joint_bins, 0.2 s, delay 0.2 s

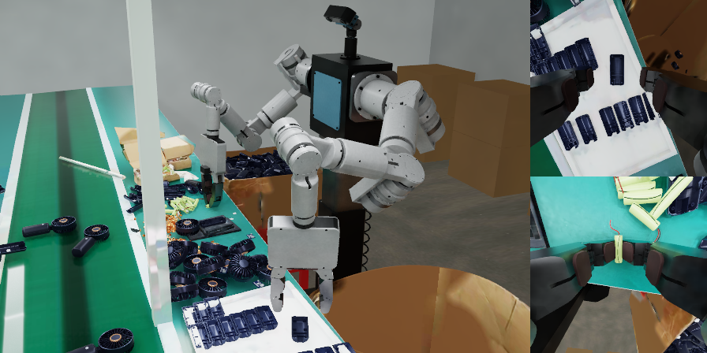R joints 141 -86 -102 -89 17 134 6, 444 -262 8, 5 1 -100, 16 -99 0, 18. L joints -143 -43 113 -62 -67 117 113, 462 665 114, -13 -30 -95, -91 42 -1, 101. Camera 949 1736 879, -32 -88 -34, -94 34 0

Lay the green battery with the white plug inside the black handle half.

139 123 129 127 127 139 130 45 128 128 128 128 128 128 128 253
